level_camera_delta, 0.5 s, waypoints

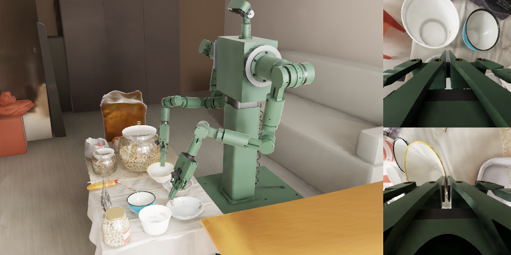R -157 840 1722, -4 89 -46, 7 46 88, 3. L -93 855 1407, -39 92 -2, -51 -19 84, 0. Base. Camera 976, 0 34 94, 100 0 0

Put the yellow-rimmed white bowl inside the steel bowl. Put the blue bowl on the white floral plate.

R500500500500500500497 L434501526498477498519 B500500501
